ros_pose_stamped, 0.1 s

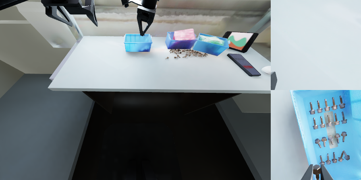R 643 -11 95, 3 16 -99, 98 -22 0, 8. L 596 228 150, 47 1 -88, 0 -100 -1, 99. Base. Camera 218 24 273, 50 0 -87, 0 -100 0
right_pose: {position: {x: 0.6431, y: -0.0114, z: 0.0947}, orientation: {x: -0.778, y: -0.623, z: -0.063, w: 0.052}}
right_gripper: {position: 0.0082}
left_pose: {position: {x: 0.5964, y: 0.2283, z: 0.1497}, orientation: {x: -0.970, y: 0.000, z: -0.244, w: 0.003}}
left_gripper: {position: 0.0990}
base: {forward: 0.0000, left: 0.0000, turn_left: 0.000}

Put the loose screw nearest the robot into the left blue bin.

right_pose: {position: {x: 0.6590, y: 0.0094, z: 0.0820}, orientation: {x: -0.769, y: -0.634, z: -0.067, w: 0.056}}
right_gripper: {position: 0.0000}
left_pose: {position: {x: 0.5964, y: 0.2281, z: 0.1497}, orientation: {x: -0.970, y: 0.001, z: -0.244, w: 0.003}}
